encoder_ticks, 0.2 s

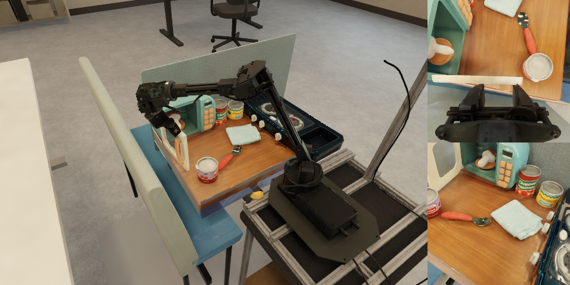R joints 48 29 -20 -19 91 -51, 303 241 172, 10 -40 -91, -98 -18 -2, 38. Camera -306 438 664, 66 -37 -66, -49 -87 0
2591,2378,1826,1834,3087,1466,38

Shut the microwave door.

2602,2435,1856,1848,3029,1528,39
